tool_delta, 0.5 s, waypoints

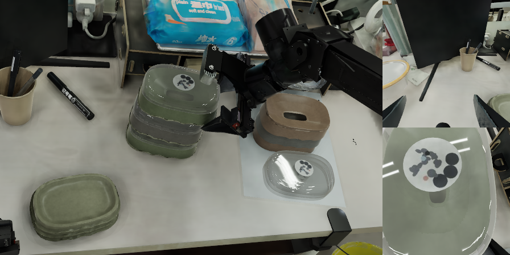R 176 646 577, -57 82 8, 12 -1 99, 82. L -195 629 319, -29 13 95, 96 4 29, 88. Camera 772, 17 76 62, 98 -21 0

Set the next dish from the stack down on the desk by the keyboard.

R471435474506495492489 L500500500
